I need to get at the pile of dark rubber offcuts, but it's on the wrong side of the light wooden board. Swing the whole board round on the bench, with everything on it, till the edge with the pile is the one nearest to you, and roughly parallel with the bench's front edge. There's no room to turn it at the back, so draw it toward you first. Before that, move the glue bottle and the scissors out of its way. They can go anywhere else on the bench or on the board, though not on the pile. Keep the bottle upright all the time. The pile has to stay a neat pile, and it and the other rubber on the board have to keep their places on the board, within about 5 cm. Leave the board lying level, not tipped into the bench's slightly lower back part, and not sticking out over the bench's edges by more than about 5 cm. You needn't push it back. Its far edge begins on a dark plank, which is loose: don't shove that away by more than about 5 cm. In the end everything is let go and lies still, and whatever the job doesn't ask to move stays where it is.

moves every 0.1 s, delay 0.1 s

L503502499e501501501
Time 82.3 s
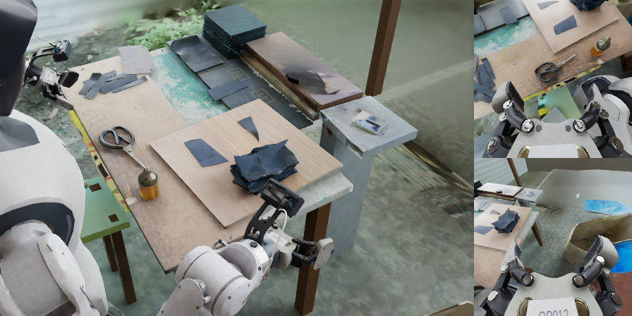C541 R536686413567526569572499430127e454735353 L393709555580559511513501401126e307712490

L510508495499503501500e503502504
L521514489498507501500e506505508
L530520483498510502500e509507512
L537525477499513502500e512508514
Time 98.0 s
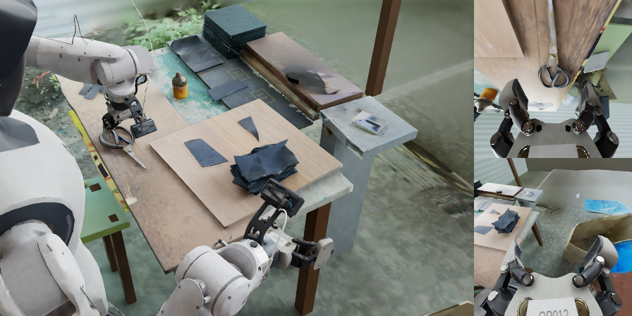C541 R536686413567526569572499430127e454735353 L419743553493599511420501440109e346668549

hold
L502505498500500500479
L503511497500500500479
L503513495499500501486
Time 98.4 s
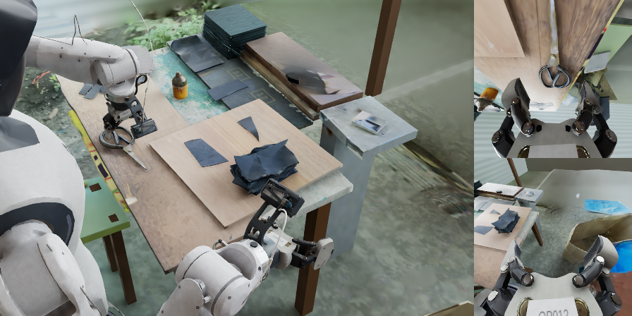C541 R536686413567526569572499430127e454735353 L420744553493599512420502440097e347668550

L502514496499500501473
L503515496500501500475e508495502
L502515496500501501484e508493502
L501513498500501501486
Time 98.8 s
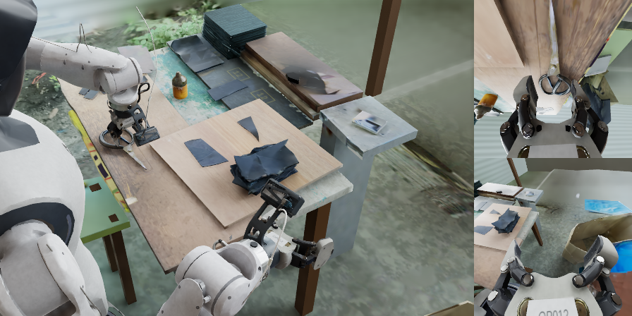C541 R536686413567526569572499430127e454735353 L421749551493599511420501440066e349669550

L502514499500500500488
L501515498500500500492
L499516498499500501493
L499516499499500501495
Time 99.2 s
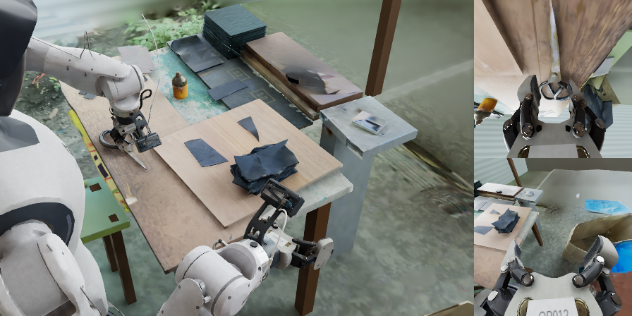C541 R536686413567526569572499430127e454735353 L422754550493599511420502441052e351669550

L499513500e506496501
L499510499e506494501
L499503501501500501460
L499501501500500500460
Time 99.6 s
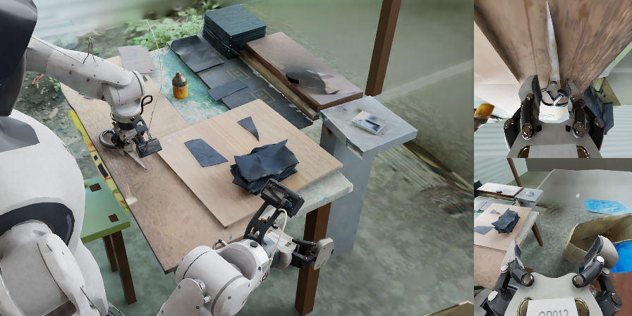C541 R536686413567526569572499430127e454735353 L422758550493599511420501441043e353668550

L499502500500500500463
L499502500500500500473
L499502500500500501473
L499502500500500501473
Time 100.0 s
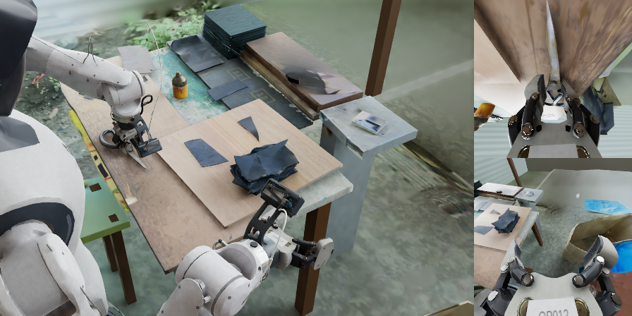C541 R536686413567526569572499430127e454735353 L422758550493599511419501441028e353668551

L499496500
L499490500
L500485500
L502487501
L502486501
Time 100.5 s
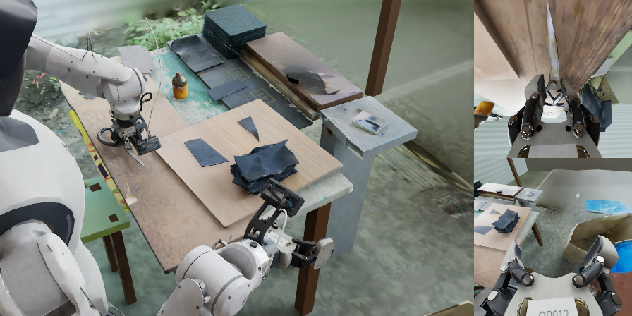C541 R536686413567526569572499430127e454735353 L421755550492599511420500441028e352667550

L501485501
L502483501e499487500
L502483501e499485500
L501487501
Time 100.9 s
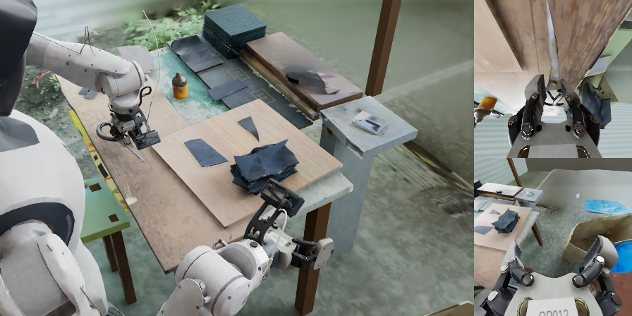C541 R536686413567526569572499430127e454735353 L421750550492599511420500441028e352664550

L501487501
L500486500
L501484501
L502487501
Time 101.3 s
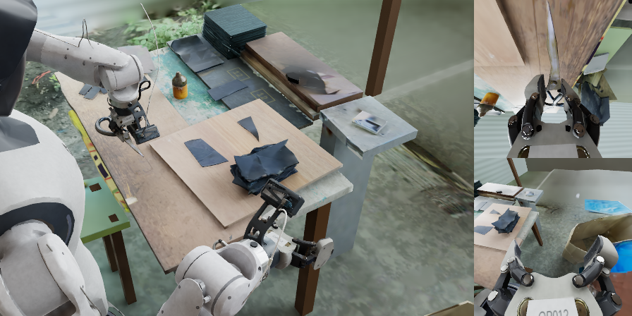C541 R536686413567526569572499430127e454735353 L421745550492599511420500441028e351661550

L502493501e501491499
L501497501e501492500
L500498501
L501498500
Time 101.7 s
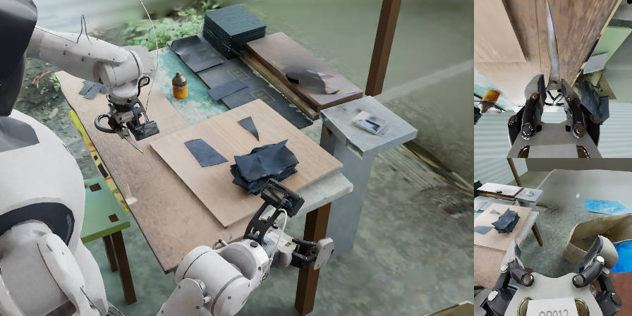C541 R536686413567526569572499430127e454735353 L421743550492599511420500440028e351659550

L502499500
hold
hold
hold
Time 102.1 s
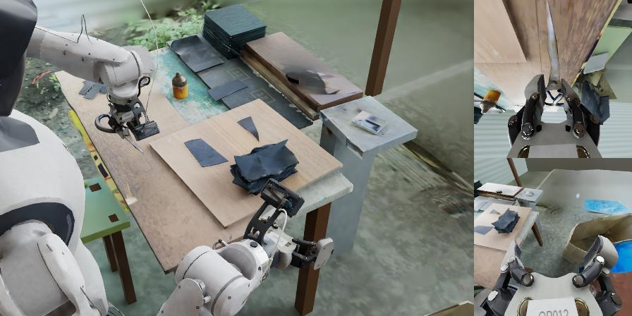C541 R536686413567526569572499430127e454735353 L422743550492599511419500441028e351659550

hold
L499500506500496500490
L497500512500492500490
L496500515500489500490
L496501513500491500490
L497501513500492500490
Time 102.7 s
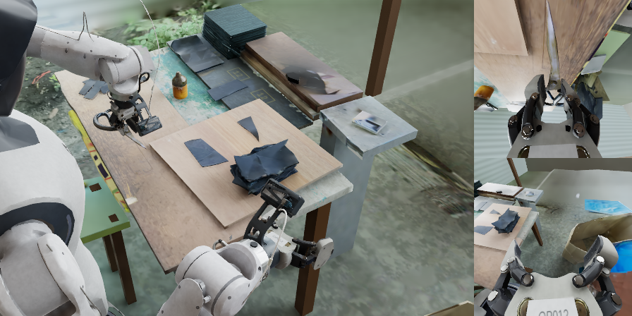C541 R536686413567526569572499430127e454735353 L421743554491599510426501433028e351659550

L496501513500491500490e501492499
L495501515500490500490e501491499
L496501515500490500490
L498501509500494500490
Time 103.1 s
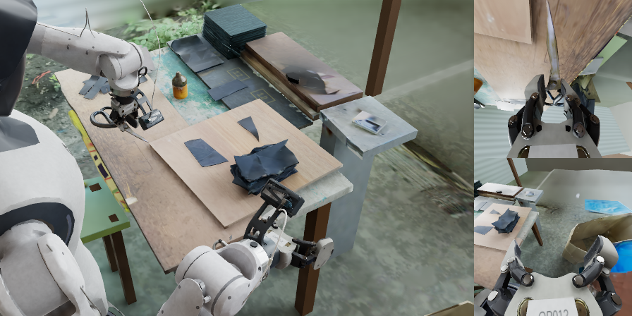C541 R536686413567526569572499430127e454735353 L419743560490599509435501424028e351657550

L498501509500494500490
L498501511500492500490
L496501515500490500490
L496501515499490500490e504493500
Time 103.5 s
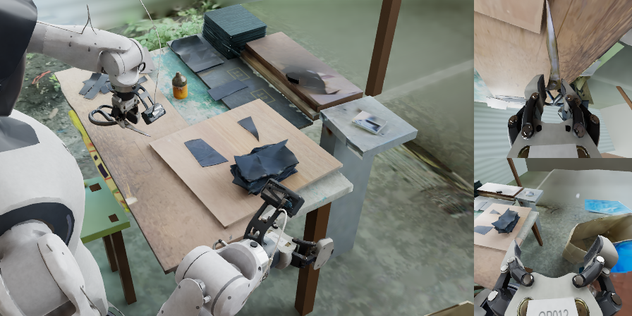C541 R536686413567526569572499430127e454735353 L419743564490599508443501418028e351657550

L497502509499493501490e504492499
L497500510501494501490
L497501512500492500490
L496501515500490500490
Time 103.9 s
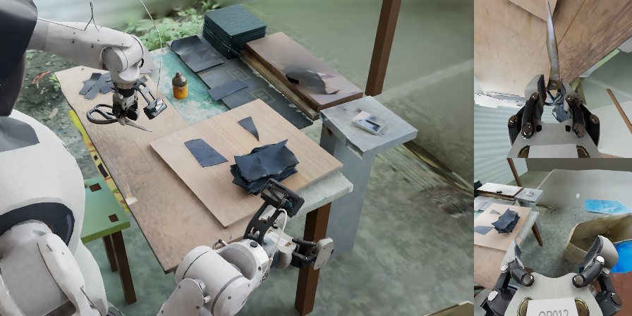C541 R536686413567526569572499430127e454735353 L418743569489599507452501412028e352655550

L496501515500490500490
L497502508500494500490
L496502509500493501490e505493499
L496502511499491501490e507492499
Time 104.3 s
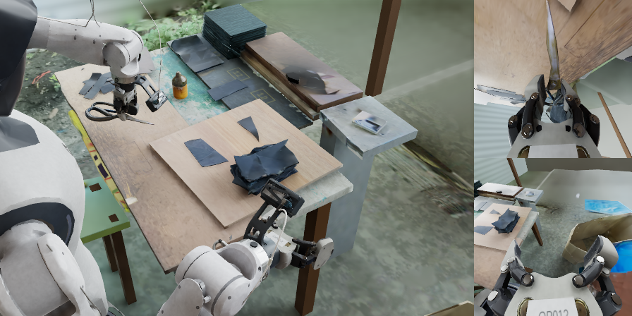C541 R536686413567526569572499430127e454735353 L417744574488599505463501407028e353655550

L496500517500490500490
L496501516501490500490
L498501509500494500490
L497502508500494500490
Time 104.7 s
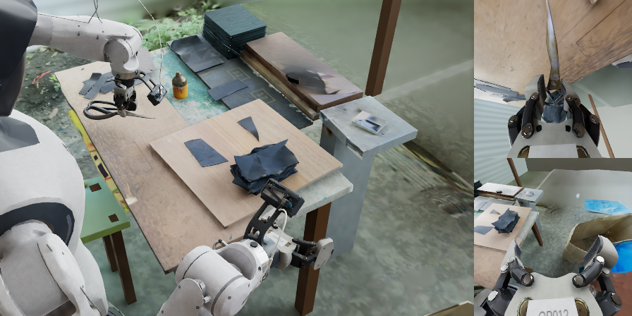C541 R536686413567526569572499430127e454735353 L415744579488599504475501403028e355653550

L496503511500492500490
L495503514500490501490e509494500
L496502514499490501490e511493499
L497500511500494500490
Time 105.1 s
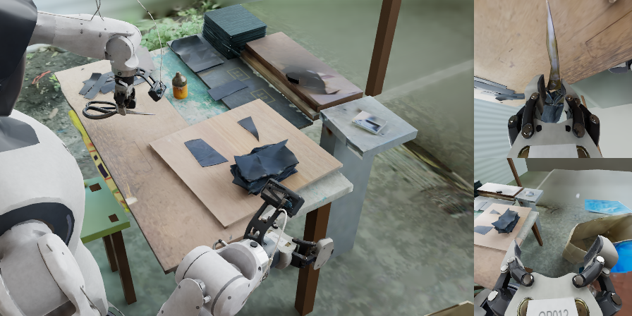C541 R536686413567526569572499430127e454735353 L414744583487599502486500401028e357652550

L497500511501494500490
L497501512500492500490
L496502515500490500490
L495503515500490501490
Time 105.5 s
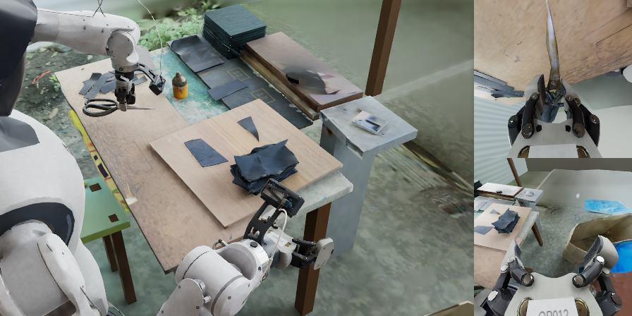C541 R536686413567526569572499430127e454735353 L413744588488599501496501400028e359652550

L496502509500494501490
L497502509500494500490e509496499
L496502511500491500490e511496499
L495500517501490501490
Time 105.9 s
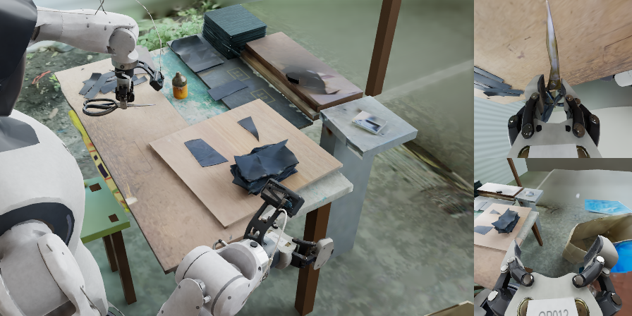C541 R536686413567526569572499430127e454735353 L412745592487599499507500400028e362652550

L495501516500490501490
L496502509500494501490
L496502510500494500490
L497502512500492500490
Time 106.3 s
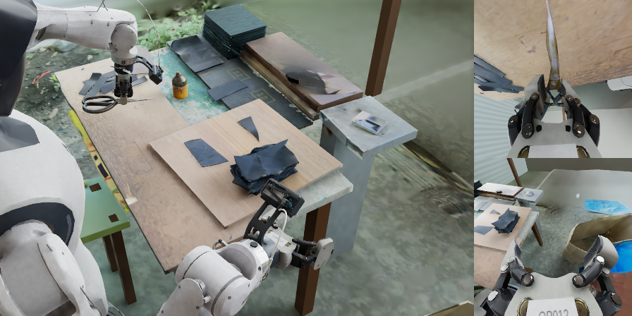C541 R536686413567526569572499430127e454735353 L411745597487599498518501402028e365652550

L496502515500490501490
L496502514500490500490
L497502509500494500490
L496503509500493501490e512502499
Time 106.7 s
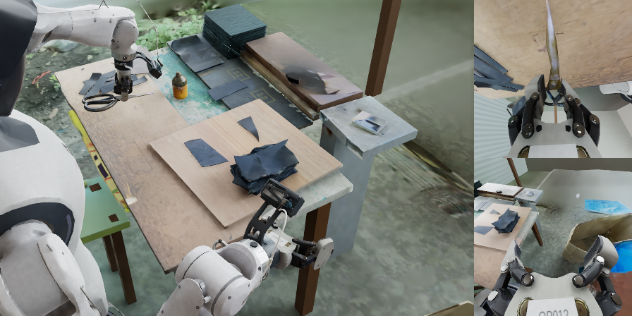C541 R536686413567526569572499430127e454735353 L410745602488599497530501405028e369654550

L498505511500490500490e517505498
L494506516501488501490
L493505511500491501490
L496509506500496501490
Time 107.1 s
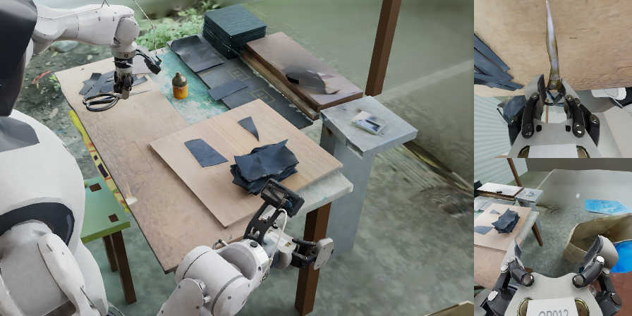C541 R536686413567526569572499430127e454735353 L409746607489599495542500409028e374657549

L499513504
L499516503
L498515503
L499515502
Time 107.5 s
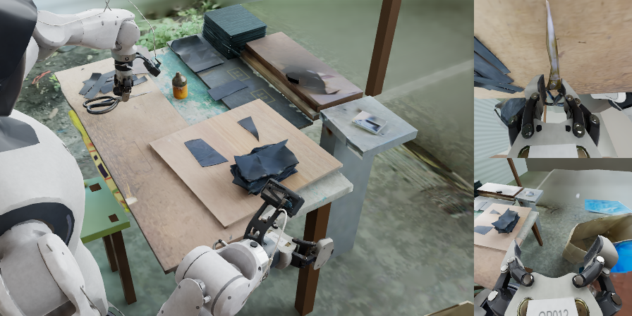C541 R536686413567526569572499430127e454735353 L408750608488599495544501410028e377661549

L499515500
L499515499
L499509499
L500508500
